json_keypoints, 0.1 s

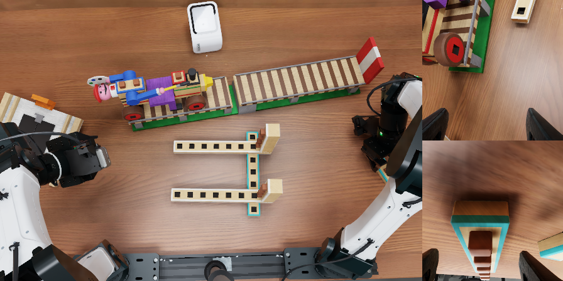R 234 -430 33, -46 -22 -86, 41 -91 1, 57. L 253 276 152, 47 -51 -72, -88 -28 -39, 57. Camera 22 33 910, 31 -2 -95, -3 -100 1
{"right": {"points": [289.3, -403.7, 136.0, 218.3, -394.4, 32.3, 250.2, -464.8, 32.9]}, "left": {"points": [196.5, 337.2, 238.5, 219.6, 265.6, 137.4, 287.3, 286.9, 167.1]}}

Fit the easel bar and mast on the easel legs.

{"right": {"points": [285.6, -405.1, 127.7, 214.7, -396.7, 23.9, 247.8, -466.3, 24.2]}, "left": {"points": [196.5, 337.2, 238.5, 219.2, 265.5, 137.2, 287.7, 287.0, 167.2]}}
